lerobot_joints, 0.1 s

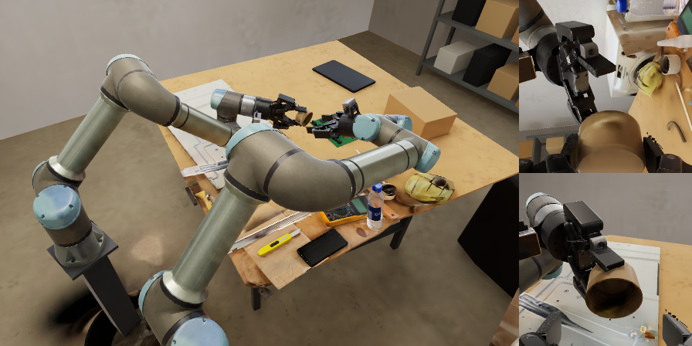R joints 79 -48 63 -79 -25 63, 760 -58 256, -1 93 -37, 100 1 0, 88. L joints 71 -42 85 -215 -130 -80, 759 -3 260, 50 -85 -13, 0 15 -99, 58. Camera -129 -574 993, 54 47 -69, 65 -76 0
{"right_j1.pos": 79.1, "right_j2.pos": -48.4, "right_j3.pos": 62.6, "right_j4.pos": -78.8, "right_j5.pos": -25.0, "right_j6.pos": 63.0, "right_grip.pos": 100, "left_j1.pos": 70.8, "left_j2.pos": -42.0, "left_j3.pos": 85.3, "left_j4.pos": -215.1, "left_j5.pos": -130.2, "left_j6.pos": -79.7, "left_grip.pos": 67}

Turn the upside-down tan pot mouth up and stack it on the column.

{"right_j1.pos": 80.2, "right_j2.pos": -48.4, "right_j3.pos": 63.1, "right_j4.pos": -81.3, "right_j5.pos": -24.5, "right_j6.pos": 65.5, "right_grip.pos": 100, "left_j1.pos": 70.8, "left_j2.pos": -42.0, "left_j3.pos": 85.3, "left_j4.pos": -215.1, "left_j5.pos": -130.2, "left_j6.pos": -79.7, "left_grip.pos": 21}
